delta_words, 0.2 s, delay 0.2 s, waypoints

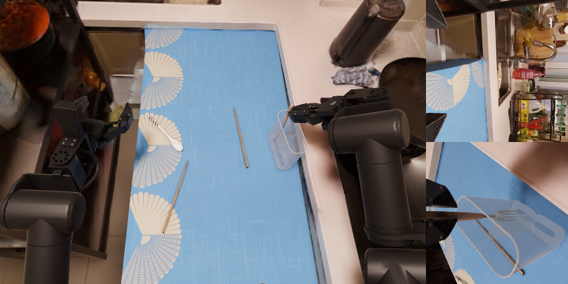R 277 662 425, -44 77 46, -75 -3 -67, 16. L -228 639 437, 14 27 95, 99 -3 -14, 108. Camera 843, 7 89 44, 100 -7 0

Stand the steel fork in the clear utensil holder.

R right 1 down 8 near 1 ccw 1 close 16
